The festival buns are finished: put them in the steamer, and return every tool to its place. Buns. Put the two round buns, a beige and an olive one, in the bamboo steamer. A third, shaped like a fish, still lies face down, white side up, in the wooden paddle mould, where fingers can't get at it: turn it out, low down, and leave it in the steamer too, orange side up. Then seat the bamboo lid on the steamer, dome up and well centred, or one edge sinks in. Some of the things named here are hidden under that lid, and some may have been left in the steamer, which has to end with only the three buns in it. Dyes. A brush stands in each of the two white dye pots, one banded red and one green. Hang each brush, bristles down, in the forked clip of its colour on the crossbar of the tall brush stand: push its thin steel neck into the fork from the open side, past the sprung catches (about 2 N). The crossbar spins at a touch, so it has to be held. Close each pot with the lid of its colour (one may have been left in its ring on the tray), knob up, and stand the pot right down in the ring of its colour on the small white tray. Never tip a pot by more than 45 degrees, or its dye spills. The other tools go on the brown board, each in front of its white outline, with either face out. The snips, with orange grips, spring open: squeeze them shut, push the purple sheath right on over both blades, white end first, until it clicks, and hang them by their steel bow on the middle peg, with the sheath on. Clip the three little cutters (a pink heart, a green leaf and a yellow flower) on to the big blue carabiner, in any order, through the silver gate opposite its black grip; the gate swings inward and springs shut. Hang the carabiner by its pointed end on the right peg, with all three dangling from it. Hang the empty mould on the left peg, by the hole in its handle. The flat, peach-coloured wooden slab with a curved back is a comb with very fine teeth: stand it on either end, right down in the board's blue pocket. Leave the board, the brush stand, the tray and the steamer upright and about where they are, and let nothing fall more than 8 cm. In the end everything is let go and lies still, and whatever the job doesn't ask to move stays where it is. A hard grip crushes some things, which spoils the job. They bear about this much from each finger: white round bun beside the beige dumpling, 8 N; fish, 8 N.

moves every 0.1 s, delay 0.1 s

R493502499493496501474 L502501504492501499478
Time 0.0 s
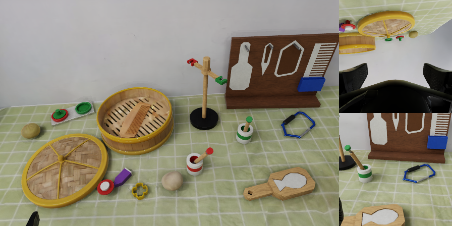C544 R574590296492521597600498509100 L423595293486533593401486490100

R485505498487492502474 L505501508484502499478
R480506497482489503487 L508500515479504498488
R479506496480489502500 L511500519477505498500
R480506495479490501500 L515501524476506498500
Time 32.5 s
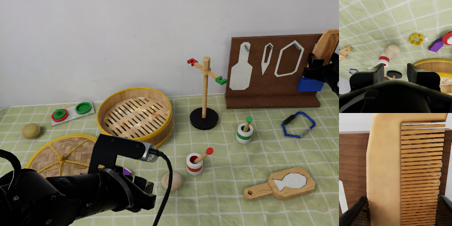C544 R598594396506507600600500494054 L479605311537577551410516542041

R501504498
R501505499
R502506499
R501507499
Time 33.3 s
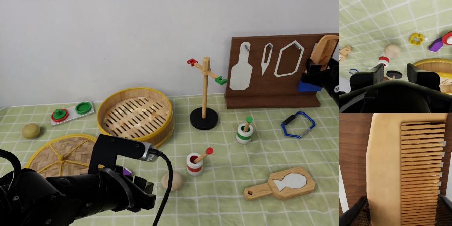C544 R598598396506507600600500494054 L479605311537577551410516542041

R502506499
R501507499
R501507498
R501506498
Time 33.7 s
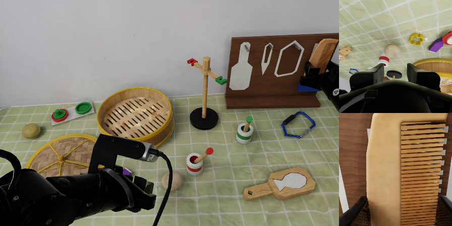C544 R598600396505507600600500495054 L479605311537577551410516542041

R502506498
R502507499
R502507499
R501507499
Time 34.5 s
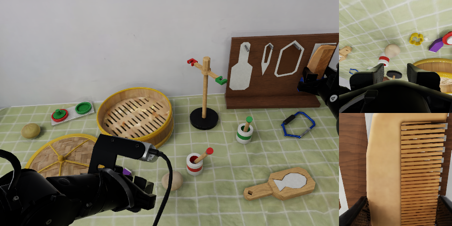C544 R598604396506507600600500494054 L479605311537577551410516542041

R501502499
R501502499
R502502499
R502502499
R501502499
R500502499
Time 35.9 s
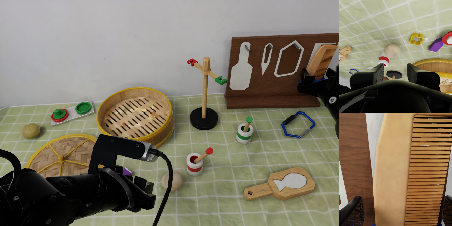C544 R598606396506507600600500494064 L479605311537577551410516542041

R500497500
R500497500
R499491487
R498486473
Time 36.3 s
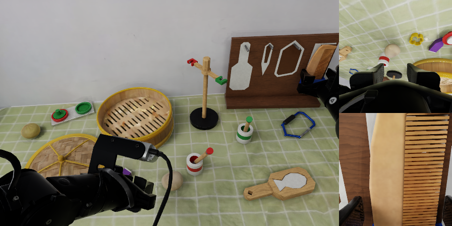C544 R598606395506507600600500494064 L479605311537577551410516542041

R499486476
R498482473498501496520
R497482468495501493520
R497486473495500494510
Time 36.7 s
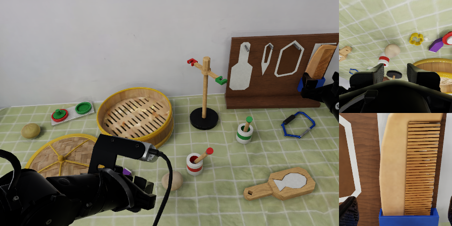C544 R597603388506508600600500495074 L479605311537577551410516542041

R495494478491500491500
R493502481487499487500
R491506479483498483500
R489508478482497482500
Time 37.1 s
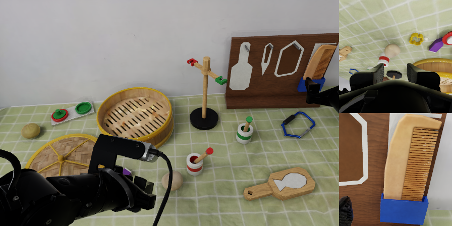C544 R596600379507518598599486496083 L479605311537577551410516542041

R487509477481496482500
R487509477481495482500
R488510476482493483500
R488510476482492483500
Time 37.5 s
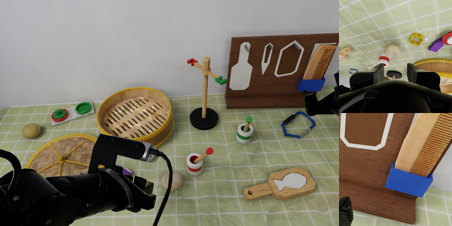C544 R592603372507535593594466506083 L479605311537577551410516542041

R488510476482491484500
R487510476482490484500
R487510475482490484500
R487510474482489485500
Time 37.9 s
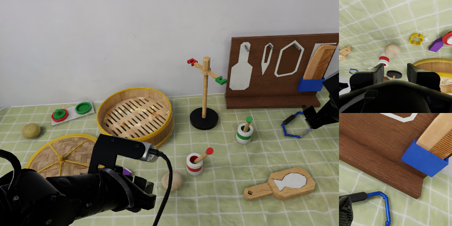C544 R588605365506550587586454521083 L479605311537577551410516542041

R487510474482488485500
R487510474483487486500
R487509475483485487500
R487508475483485488500
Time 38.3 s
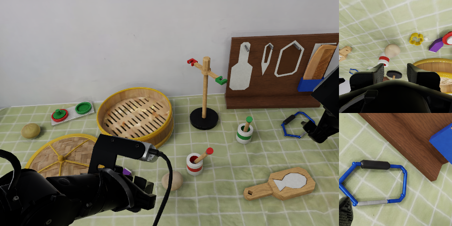C544 R584609356504566575571446544083 L479605311537577551410516542041

R487507476483484489500
R487505477484483489500
R486504478484482490500
R486504478484482492500
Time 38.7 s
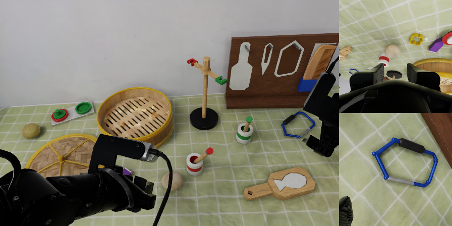C544 R580613348501579561554448566083 L479605311537577551410516542041

R487503478484482492500
R487503478485481493500
R487503478485481494500
R487504478484481495500
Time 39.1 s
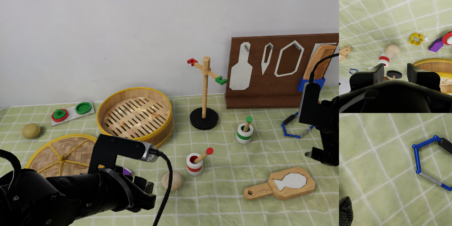C544 R576615341497589546534458584083 L479605311537577551410516542041

R487504478484480496500
R487505477483480497500
R487508477482480498500
R487508477482480498500
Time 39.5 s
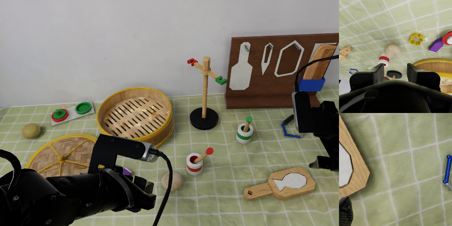C544 R573616336494594533515469594083 L479605311537577551410516542041

R490506483487486499500
R491505484488487500500
R491504486489488501500
R491504486489488501500
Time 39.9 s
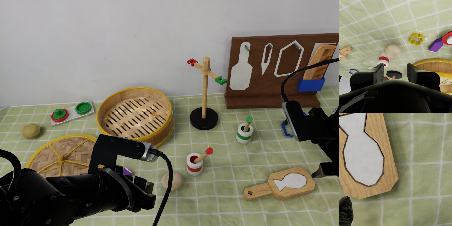C544 R571618331491598518498482598083 L479605311537577551410516542041

R493502488491492501500
R494502489492493501500
R494502490492493502500
R493502489491492502500
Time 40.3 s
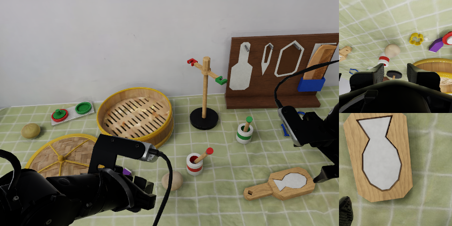C544 R569619327489599508486491599083 L479605311537577551410516542041

R493502488491491502500
R494502489491492501500
R495501491494494501500
R496500494496497501500
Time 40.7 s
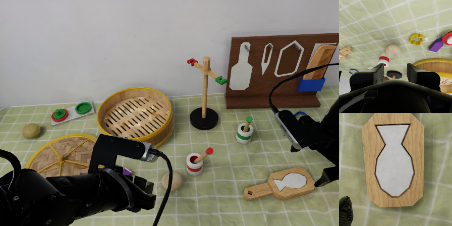C544 R568620325488599500478497597083 L479605311537577551410516542041

R497499496497499501500
R497500496497500501500
R497499496497500501500
R497499496497500501500
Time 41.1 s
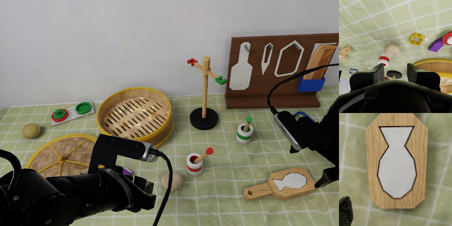C544 R567620325487599499476498597083 L479605311537577551410516542041

R498499497
R499500498
hold
hold
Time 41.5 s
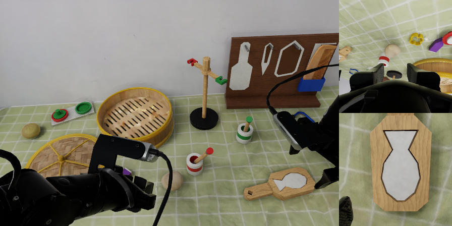C544 R567620324487599496476500597083 L479605311537577551410516542041

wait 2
R499510500
R499518499
R499518499
R499519499
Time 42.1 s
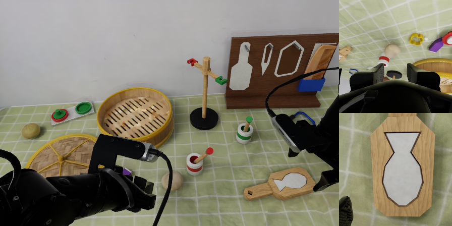C544 R566622324486599495477501597083 L479605311537577551410516542041

R499518499500500499500
R499518499
R500516499
R500513499501501500500
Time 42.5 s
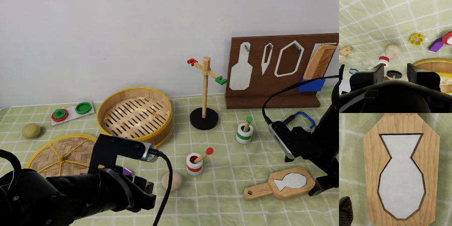C544 R566627324487599495477502597083 L479605311537577551410516542040

R500511498
R500511498
R500511498
R500511499
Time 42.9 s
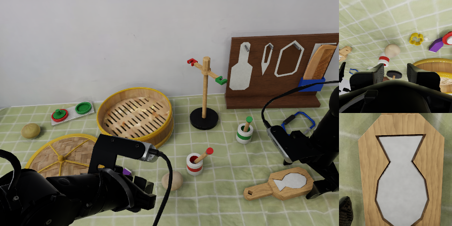C544 R566630323486599496478501598083 L479605311537577551410516542040

R500509499
R501506499
R501504498
R501503498
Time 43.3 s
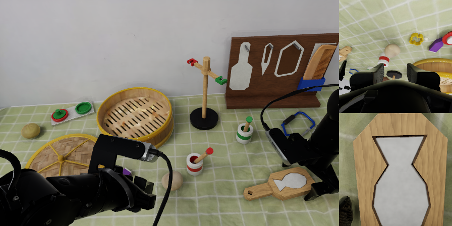C544 R566632324486599496478501598083 L479605311537577551410516542040

R501503498500500500492
R501502498500500500492
R501502499500500500489
R501501499500500499493
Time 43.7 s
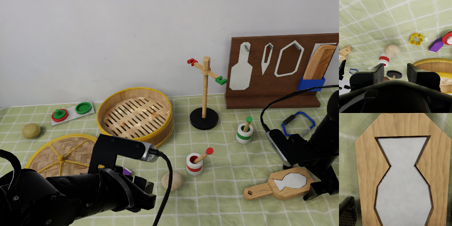C544 R566633323486599496478501597075 L479605311537577551410516542040

hold
hold
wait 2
R500500500500500500492
R500500500500500500492
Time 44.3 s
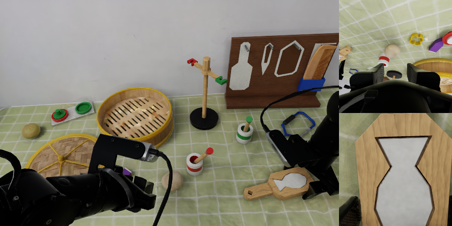C544 R566633323486599496478501597068 L479605311537577551410516542040

R500500500500500500485
R500500500500500500485
R500500500500500500485
R500500500500500500492
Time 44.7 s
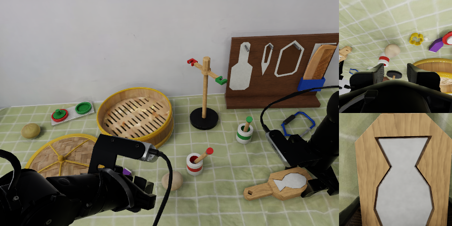C544 R566633323486599496478501597060 L479605311537577551410516542040

R500500500500500500492
R500500500500500500492
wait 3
R499485500 L505495503501499496500
R498470500500502501490 L510491506502497492500
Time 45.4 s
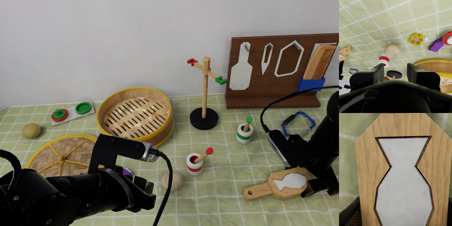C544 R566633323486599496478501598060 L479604311537577551410516542040

R498470501 L510491506502497492500
R491464503501507506490 L513488508502496491500
R485461503501512510490 L516486509503496489500
R484464503501512510490 L515487509502496490500
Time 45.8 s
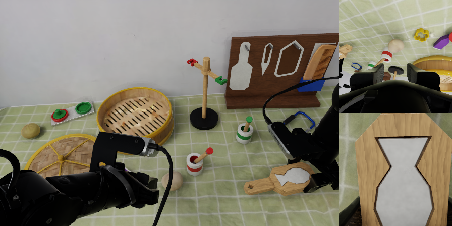C544 R564625322484599495481502598060 L482602312541574554411521540040

R481461503501514512490 L517486511502495488500
R479458504500517513490 L519485512502494487500
R483465503500514511490 L516488510501495489500
R482463504501515512490 L517486511502495488500
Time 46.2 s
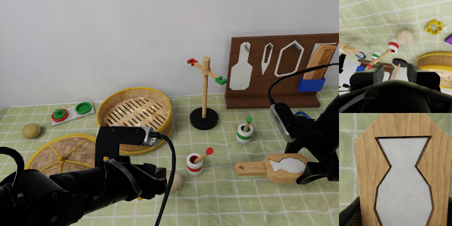C544 R558615323473596498496501600060 L486598315547567557412531536040

R480460503501516513490 L519485511501495488500
R484464504501514511490 L516487510501496489500
R481462504501516513490 L518486511501495488500
R479461504500518514490 L520484512501495486500
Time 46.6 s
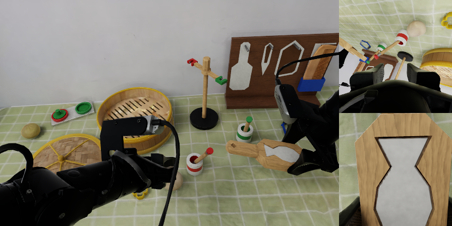C544 R553606323463593502511502599060 L491594317552561560414539533040

R475462503499521516490 L523481514501494484500
R473466503499522517490 L524480515501494483500
R473473503498522517490 L524480515501494483500
R473480502497522516490 L524480514501494483500
